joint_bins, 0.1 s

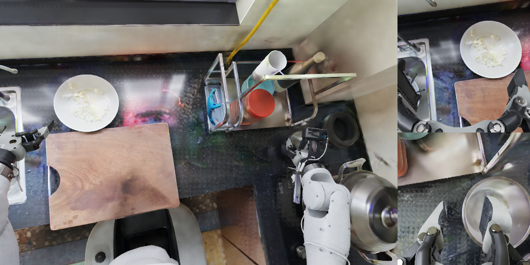R joints -126 -57 133 -114 -48 -3 43, 305 -575 133, 69 -26 -67, -25 -96 12, 46. L joints 89 -85 -93 -128 78 -7 -63, 457 237 221, 82 -13 -56, -15 -99 1, 121. Camera 279 -41 847, 14 -24 -96, -16 -96 22

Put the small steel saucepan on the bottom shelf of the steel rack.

128 128 128 128 128 128 128 94 128 128 128 128 128 128 128 255
